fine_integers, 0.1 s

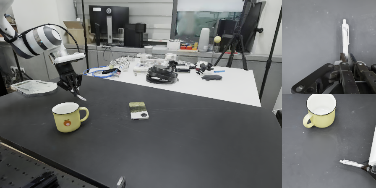R 562 214 42, -8 -47 -88, -96 26 -5, 9. Camera -36 -401 398, 84 36 -41, 40 -91 2
56203,21389,4151,16493,-21926,4708,941

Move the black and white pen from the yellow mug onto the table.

55319,21672,1985,16261,-21743,4217,28
